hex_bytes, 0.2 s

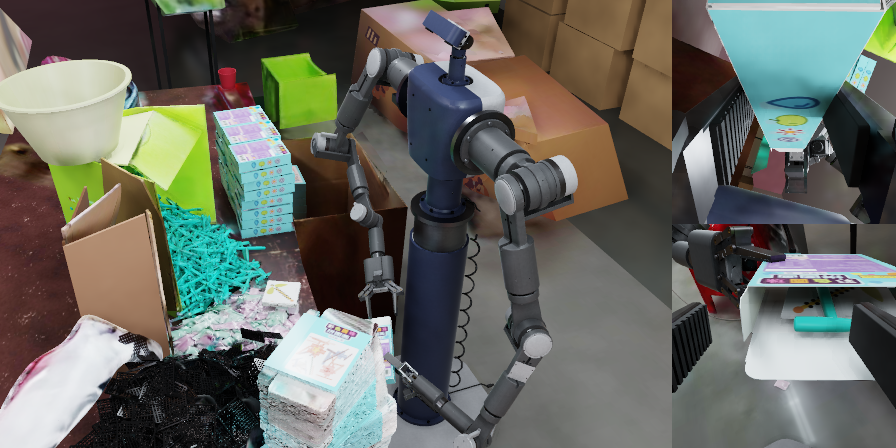R 141 1380 1528, 4 39 -92, -97 24 6, 71. L 157 1431 1393, -66 -8 75, -24 -92 -31, 35. Camera 1329, 0 56 83, 100 0 0

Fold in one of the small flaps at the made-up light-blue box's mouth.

7BE81087B7FE8027F3067800800800800800800931
